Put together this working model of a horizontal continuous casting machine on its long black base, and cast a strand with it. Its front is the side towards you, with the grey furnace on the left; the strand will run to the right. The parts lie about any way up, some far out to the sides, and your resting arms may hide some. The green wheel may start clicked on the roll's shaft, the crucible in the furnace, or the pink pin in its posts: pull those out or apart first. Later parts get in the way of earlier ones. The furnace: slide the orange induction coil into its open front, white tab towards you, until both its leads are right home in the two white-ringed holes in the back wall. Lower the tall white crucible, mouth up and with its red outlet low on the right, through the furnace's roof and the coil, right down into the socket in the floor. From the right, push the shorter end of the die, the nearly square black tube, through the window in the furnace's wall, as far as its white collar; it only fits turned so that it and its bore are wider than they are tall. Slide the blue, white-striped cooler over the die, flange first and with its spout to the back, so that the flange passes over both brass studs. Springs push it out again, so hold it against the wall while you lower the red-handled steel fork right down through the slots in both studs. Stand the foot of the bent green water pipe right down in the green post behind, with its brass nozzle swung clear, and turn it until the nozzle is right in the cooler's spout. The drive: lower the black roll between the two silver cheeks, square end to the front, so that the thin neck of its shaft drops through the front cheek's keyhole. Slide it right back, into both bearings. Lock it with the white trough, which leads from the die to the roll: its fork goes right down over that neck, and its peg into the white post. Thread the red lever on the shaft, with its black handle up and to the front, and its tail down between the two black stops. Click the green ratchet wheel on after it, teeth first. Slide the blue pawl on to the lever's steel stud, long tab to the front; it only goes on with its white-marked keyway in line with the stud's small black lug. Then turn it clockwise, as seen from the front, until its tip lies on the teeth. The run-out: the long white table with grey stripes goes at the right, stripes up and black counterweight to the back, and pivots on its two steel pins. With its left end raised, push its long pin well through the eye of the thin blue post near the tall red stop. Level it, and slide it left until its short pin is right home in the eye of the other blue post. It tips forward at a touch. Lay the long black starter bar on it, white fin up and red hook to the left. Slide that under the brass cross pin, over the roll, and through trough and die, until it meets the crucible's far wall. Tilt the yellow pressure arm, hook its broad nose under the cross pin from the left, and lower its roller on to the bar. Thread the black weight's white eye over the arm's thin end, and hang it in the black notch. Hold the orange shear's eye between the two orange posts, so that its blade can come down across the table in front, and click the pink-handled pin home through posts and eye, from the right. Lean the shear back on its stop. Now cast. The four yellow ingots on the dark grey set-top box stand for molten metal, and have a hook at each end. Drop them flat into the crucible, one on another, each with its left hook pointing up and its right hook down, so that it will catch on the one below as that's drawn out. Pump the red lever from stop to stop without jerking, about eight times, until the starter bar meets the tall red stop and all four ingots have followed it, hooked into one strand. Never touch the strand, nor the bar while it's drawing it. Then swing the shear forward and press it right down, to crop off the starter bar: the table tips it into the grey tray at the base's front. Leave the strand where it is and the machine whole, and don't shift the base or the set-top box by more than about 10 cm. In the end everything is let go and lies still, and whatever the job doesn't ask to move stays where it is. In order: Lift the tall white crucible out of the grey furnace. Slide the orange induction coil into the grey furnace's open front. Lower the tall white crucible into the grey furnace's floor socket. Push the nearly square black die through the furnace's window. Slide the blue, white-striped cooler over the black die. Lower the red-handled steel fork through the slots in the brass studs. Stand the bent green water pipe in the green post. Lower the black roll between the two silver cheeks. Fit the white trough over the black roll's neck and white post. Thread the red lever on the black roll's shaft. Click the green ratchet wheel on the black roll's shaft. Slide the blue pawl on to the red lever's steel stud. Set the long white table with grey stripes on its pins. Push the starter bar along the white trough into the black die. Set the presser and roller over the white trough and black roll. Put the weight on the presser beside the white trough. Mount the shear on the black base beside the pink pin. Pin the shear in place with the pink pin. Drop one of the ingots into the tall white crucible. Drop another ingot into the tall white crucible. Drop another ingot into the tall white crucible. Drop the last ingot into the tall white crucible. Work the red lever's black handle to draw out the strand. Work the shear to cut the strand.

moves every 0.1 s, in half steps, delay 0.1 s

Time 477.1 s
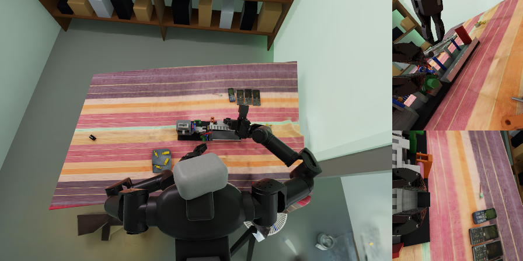C572 R545797362481583553597524498030e614720268 L508791320549555568424565502013e398744241

R499504498
R499504498
R498504497
R498502497
R498502497
R498504497
R498504497
R498502497
R498502497
R498504497
R498504497
R498502497
R498502497
R498502497
R498504497
R498504497
R499502498
R499502498
R498502497
R498502497
R498502497
R499504498
R499504498
R500502497
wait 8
R499502498
R499504498502502499490
R503504498
R505506496
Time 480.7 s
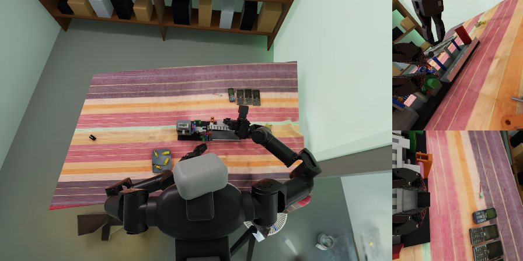C572 R545797362481582553597524497030e614720267 L508791320549555568424565502013e398744241

R508506497
R512506499
R516506498
R516506498
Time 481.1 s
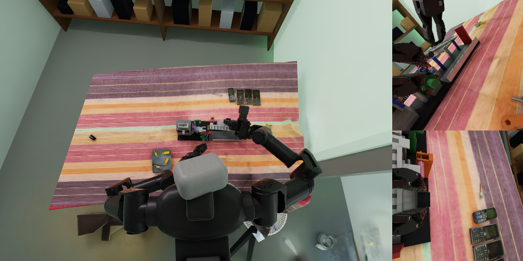C572 R546797362481582553597524498030e614720267 L508791320549555568424565502013e398744241

R512506499
R506504501
R504504499
R504504499
R504504499
R504504499
R504504499
R504504499
R504504499
R504504499
R504504499
R503504498
R503502498
R502502499
R502502499
R502502499
R502502499
R503502498
R502502499
R506504498499500496490
R509506498500500493490
